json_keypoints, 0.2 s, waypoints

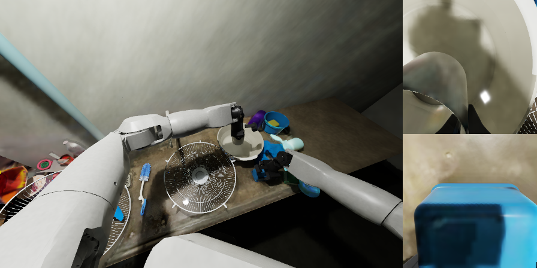R 523 -221 28, -8 19 -98, 92 39 0, 70. L 634 -25 192, 3 -31 -95, -99 -11 1, 6. Base. Head 15 52. Camera 143 73 811, 59 16 -79, 26 -97 0
{"right": {"points": [533.4, -244.8, 145.3, 482.0, -239.2, 28.0, 564.9, -203.7, 28.0]}, "left": {"points": [630.8, 12.4, 305.9, 621.1, -26.3, 192.0, 647.4, -23.4, 191.8]}, "base": [0.0, 0.0, 0.000], "head": [0.259, 0.913]}

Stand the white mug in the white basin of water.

{"right": {"points": [533.5, -244.8, 145.2, 500.7, -231.2, 28.0, 545.9, -211.8, 27.9]}, "left": {"points": [636.7, -3.4, 282.4, 626.5, -29.7, 165.3, 646.5, -29.4, 165.2]}}
